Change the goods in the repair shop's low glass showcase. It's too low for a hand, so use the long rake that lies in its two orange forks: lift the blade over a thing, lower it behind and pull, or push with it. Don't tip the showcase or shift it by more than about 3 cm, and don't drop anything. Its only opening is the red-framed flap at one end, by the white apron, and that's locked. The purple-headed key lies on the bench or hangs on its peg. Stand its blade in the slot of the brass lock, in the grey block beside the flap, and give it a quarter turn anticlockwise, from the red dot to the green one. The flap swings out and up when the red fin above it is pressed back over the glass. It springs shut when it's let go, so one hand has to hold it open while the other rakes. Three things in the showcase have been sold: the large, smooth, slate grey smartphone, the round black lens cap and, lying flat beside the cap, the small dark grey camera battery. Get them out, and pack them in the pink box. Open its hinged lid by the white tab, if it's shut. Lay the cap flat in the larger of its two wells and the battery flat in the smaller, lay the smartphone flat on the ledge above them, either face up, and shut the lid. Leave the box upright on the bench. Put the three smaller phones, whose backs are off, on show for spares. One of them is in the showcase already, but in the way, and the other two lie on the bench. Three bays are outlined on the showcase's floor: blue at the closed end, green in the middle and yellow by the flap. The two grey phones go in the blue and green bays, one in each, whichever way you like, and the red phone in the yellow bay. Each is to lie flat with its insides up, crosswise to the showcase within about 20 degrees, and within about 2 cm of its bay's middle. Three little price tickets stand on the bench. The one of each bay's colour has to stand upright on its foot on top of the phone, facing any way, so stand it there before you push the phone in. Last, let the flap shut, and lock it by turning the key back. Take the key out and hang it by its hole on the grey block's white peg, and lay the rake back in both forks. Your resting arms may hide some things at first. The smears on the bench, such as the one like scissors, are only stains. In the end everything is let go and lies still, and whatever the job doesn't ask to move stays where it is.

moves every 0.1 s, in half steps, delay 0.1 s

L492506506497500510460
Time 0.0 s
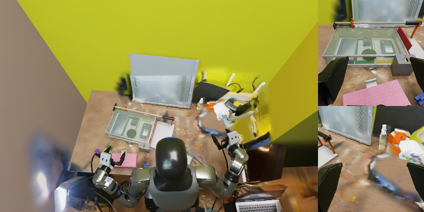C560 R571739354460532586591505541082e569744282 L439744331535526590594492466082e456751272

L484512515497502520460
L477516520496502528474
L479512516497502522493e482484483
L479512516495500524500e480480480
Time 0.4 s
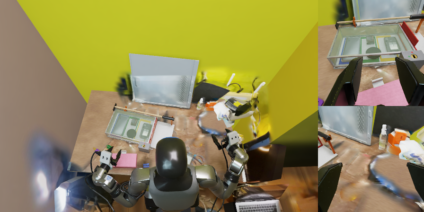C560 R571739354460532586591505541082e569744282 L436746333533531589594501465043e454751272

L482512519498504524500
L480512523499504528500
L479512516497502522500
L479512516496500525500
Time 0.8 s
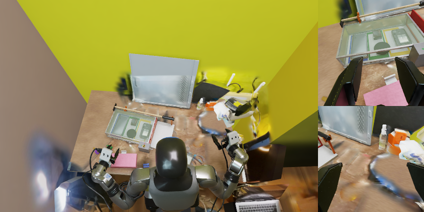C560 R571739354460532586591505541082e569744282 L433748336529538588592513463043e451748271

L478512517496502528500e483488498
L474514519495504534500e482488499
L482510513497502522500
L482510513498502524500
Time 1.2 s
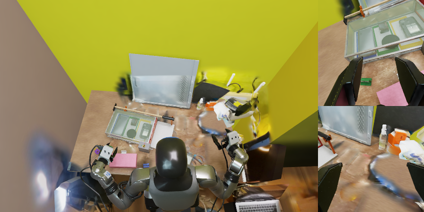C560 R571739354460532586591505540082e569744282 L430751339525544586588526461043e449747271

L480512517497504530500
L479512518496506531500
L479512518495508534500
L476514518496508538500
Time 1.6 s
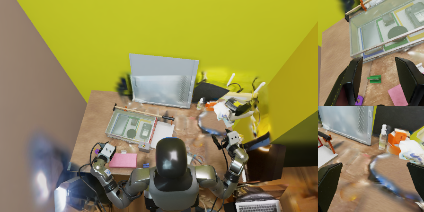C560 R571739354460532586591505540082e569744282 L427753341520550584582538458043e447746272

L479510516497508532500
L480512517497510532500
L479512518496512538500
L482508513497508530500
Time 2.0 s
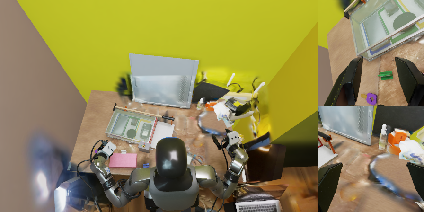C560 R571739354460532586591505540082e569744282 L423756344515556582571551452043e444745273

L484508512497510532500
L482510516498514537500
L479514518495520544500
L479514518494520545500
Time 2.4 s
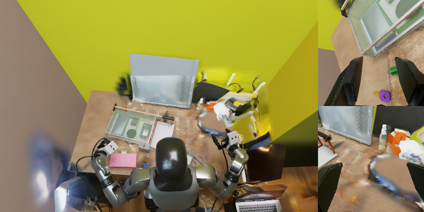C560 R571739354460532586591505540082e569744282 L420759346509561579556563445043e442743275

L480514517493522543500
L481514514493522543500
L480514513491524542500
L481512512491524542500
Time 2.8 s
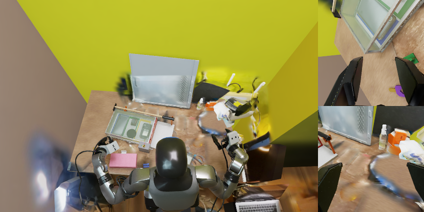C560 R571739354460532586591505540082e569744282 L417762349504566575534570437043e439741276

L480510510490526540500
L480512507489526538500
L479512506488528537500
L478512504486528535500
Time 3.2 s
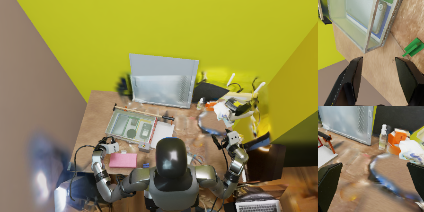C560 R571739354460532586591505540082e569744282 L414766350498573569503569427043e435737279

L477512500484528535500
L478514497482526533500
L475514494480526533500
L471512492478526531500
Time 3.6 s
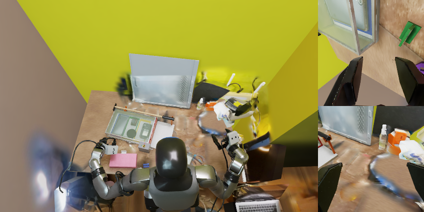C560 R571739354460532586591505540082e569744282 L410769350494579560476558422043e432732282

L470512487476524528500
L471512484475522524500
L476508488480516517500
L478506487484512515500
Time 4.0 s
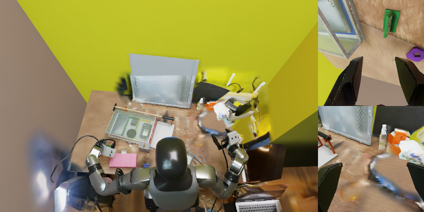C560 R571739354460532586591505540082e569744282 L407771348490586550458542420043e429727285

L478506487484512512500
L476502488484512515500
L478500491487508512500
L480502490487506510500
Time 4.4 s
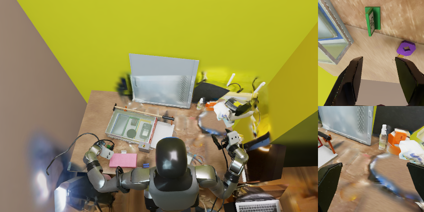C560 R571739354460532586591505540082e569744282 L403773345486591540448528419043e428724289

L480498493489506508500
L478498491487506510500
L483500490489506508500
L484498492492506509500
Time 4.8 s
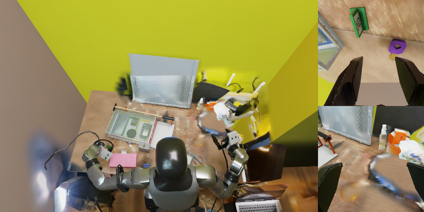C560 R571739354460532586591505540082e569744282 L401775343484593533443518420043e428723291

L484496495493504508500
L484492499495504506500
L484492499495502506500
L485494496495502506500
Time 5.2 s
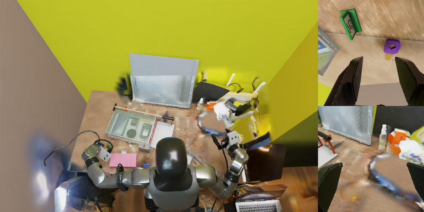C560 R571739354460532586591505540082e569744282 L399776342482594528440513421043e428722293

L485494496495502506500
L486494498495504506500
L485494496495504506500
L485494496495502506500
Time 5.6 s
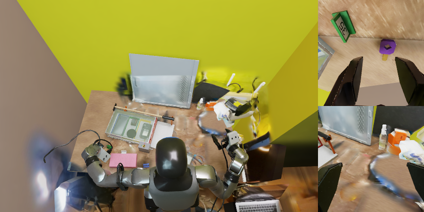C560 R571739354460532586591505540082e569744282 L398776341481595525438508422043e428721294

L485494496495502506500
L485492496495502506500
L485492496493502508500
L483492498494502509500
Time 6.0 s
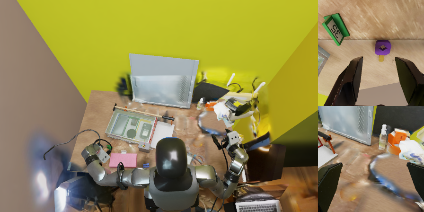C560 R571739354460532586591505540082e569744282 L397777340479596521436503423043e428721296

L486494498498502507500
L489492498
L491490504
L491488504
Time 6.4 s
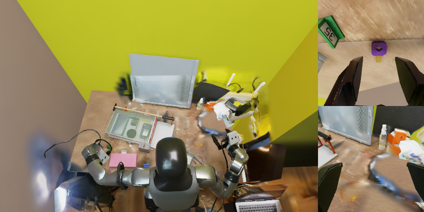C560 R571739354460532586591505540082e569744282 L396778339477596519435499424043e428721296

L491488504
L492488503
L492488506
L493488508
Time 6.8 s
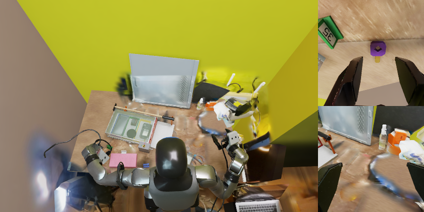C560 R571739354460532586591505540082e569744282 L396778338477596518435499424043e428721296

L493488508
L494490505
L492488506
L493488508
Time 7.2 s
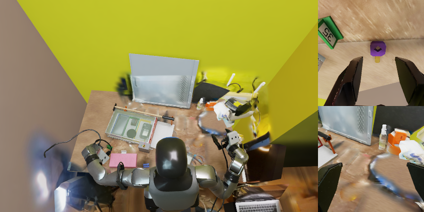C560 R571739354460532586591505540082e569744282 L396778338477596518434499424043e428721296

L492488506
L492488506
L492488506
L492488506
L493488508
L492488506
L492488506
L492488506
L492488506
L492488506
L492488506
L495490506
L496494505
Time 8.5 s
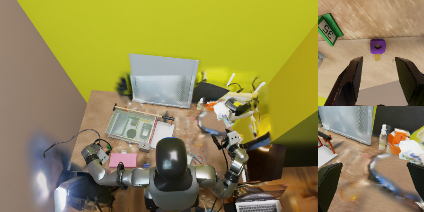C560 R571739354460532586591505540082e569744282 L396777339477595519435499424043e428721296

L497496502
hold
hold
hold
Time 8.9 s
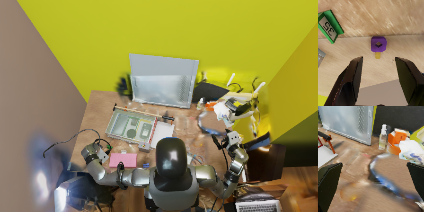C560 R571739354460532586591505540082e569744282 L395776339476595520435499424043e428721297

L498502501
L497504502
L497508502
L499514498
L500514497
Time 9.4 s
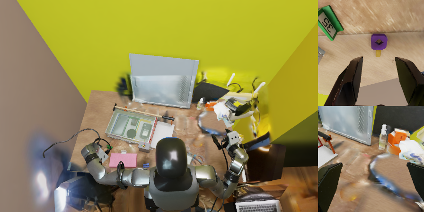C560 R571739354460532586591505540082e569744282 L395776340476595520435500424043e428721297

L500514500
L500512503
L498514501
L497514500
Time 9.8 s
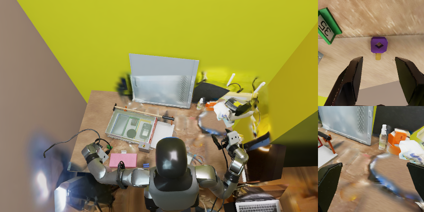C560 R571739354460532586591505540082e569744282 L395778340476595520435500424043e428722298

L497512500
L497512500497498500500
L498514501
L499516498
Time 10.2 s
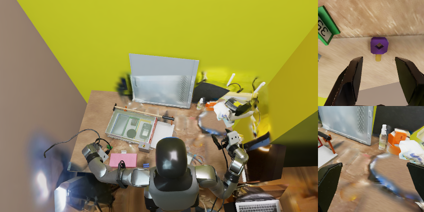C560 R571739354460532586591505540082e569744282 L394780341476595520435500424043e428722300

L499516496
L500514497
L500512500
L500514500
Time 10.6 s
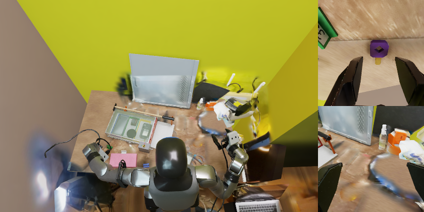C560 R571739354460532586591505540082e569744282 L394781341476595519436499423043e429723301

L500514500
L502514499
L502512499
L503512500
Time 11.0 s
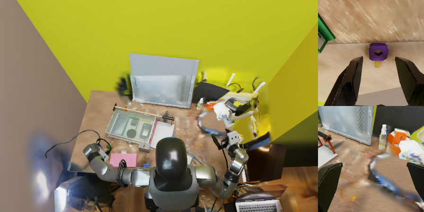C560 R571739354460532586591505540082e569744282 L394783341476595519436499423043e429724302

L502512499
L501512502
L501510502
L500510500
